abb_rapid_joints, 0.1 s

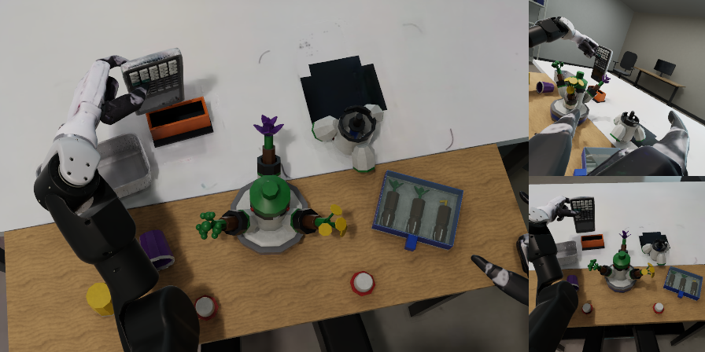R joints 16 -37 -8 -43 25 14 -18, 341 -283 220, 67 74 5, 69 -65 33, 92, tips 1 72 171, 2 176 175, -12 94 122, -29 102 125, -46 105 121. L joints -62 2 39 23 68 15 -53, 651 179 221, 31 -78 -55, 95 28 14, 21, tips -2 108 157, -3 155 162, 11 110 106, 31 106 108, 49 108 108. Camera 181 63 1005, 34 -5 -94, -15 -99 0
T_ROB_R: MoveAbsJ [15.8,-37.3,-7.7,-43.1,24.6,14.4,-17.9], vmax, fine, tool0;
T_ROB_R: g_MoveTo 92.0;
T_ROB_R: Set_thumb [0.7,71.8,171.3];
T_ROB_R: Set_index [1.5,176.3,174.8];
T_ROB_R: Set_middle [-12.2,94.1,122.2];
T_ROB_R: Set_ring [-29.0,101.9,124.8];
T_ROB_R: Set_little [-45.5,105.5,120.6];
T_ROB_L: MoveAbsJ [-61.6,2.3,38.6,22.5,67.6,15.2,-53.1], vmax, fine, tool0;
T_ROB_L: g_MoveTo 21.4;
T_ROB_L: Set_thumb [-2.3,107.7,157.0];
T_ROB_L: Set_index [-2.5,155.4,161.6];
T_ROB_L: Set_middle [11.4,110.0,106.3];
T_ROB_L: Set_ring [30.7,105.7,107.7];
T_ROB_L: Set_little [49.2,108.5,107.9];

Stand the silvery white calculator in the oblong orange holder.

T_ROB_L: MoveAbsJ [-64.9,4.4,40.3,32.1,65.7,14.6,-51.8], vmax, fine, tool0;
T_ROB_L: g_MoveTo 0.0;
T_ROB_L: Set_index [-2.5,154.7,161.5];
